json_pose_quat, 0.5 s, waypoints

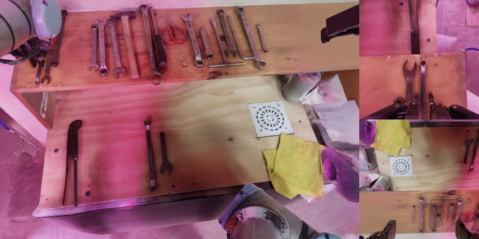R 375 -372 583, 48 1 -87, 2 100 3, 88. L 602 300 306, 0 0 -100, 6 100 0, 15. Camera 71 1 902, 45 -13 -88, -14 -99 7
{"right": {"position": [0.375, -0.372, 0.583], "rotation": [0.250, 0.014, 0.968, 0.011], "gripper": 0.088}, "left": {"position": [0.602, 0.300, 0.306], "rotation": [0.001, -0.030, -1.000, -0.001], "gripper": 0.015}}

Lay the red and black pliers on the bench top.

{"left": {"position": [0.602, 0.300, 0.298], "rotation": [0.002, -0.030, -1.000, -0.001], "gripper": 0.014}}
